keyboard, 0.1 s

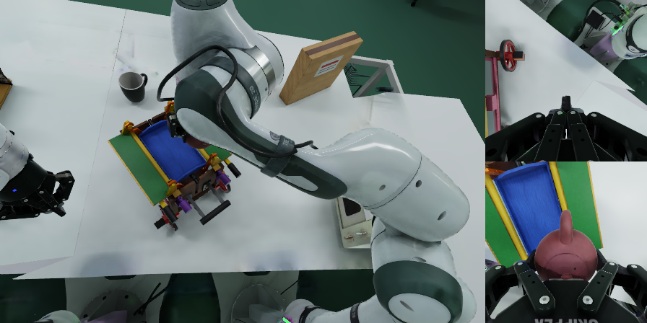R -7 542 330, 3 100 0, 91 -2 41, 80. L -279 565 130, 14 98 -16, -77 1 -64, 0. Camera 868, 17 89 43, 98 -19 0

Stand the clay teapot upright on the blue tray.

R> a13 f3 w3 q2 x40
